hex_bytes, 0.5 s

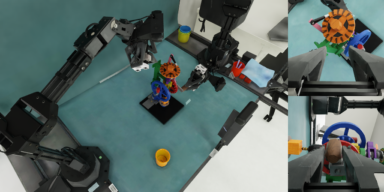R 194 685 568, -72 1 -69, 8 -99 -9, 21. L 32 444 505, 59 76 28, -1 36 -93, 31. Camera 824, 0 80 60, 100 0 0

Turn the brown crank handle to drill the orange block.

6636227DD83B7EE7EED708008008008008008008D2
